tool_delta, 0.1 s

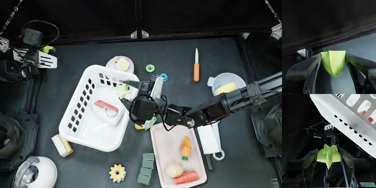R -65 612 314, -86 19 48, -27 62 -73, 42. L -381 718 555, 6 48 87, 97 17 -16, 41. Camera 791, -2 90 44, 100 2 0

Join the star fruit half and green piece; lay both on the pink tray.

R504494499502500496489 L503514472497503505489
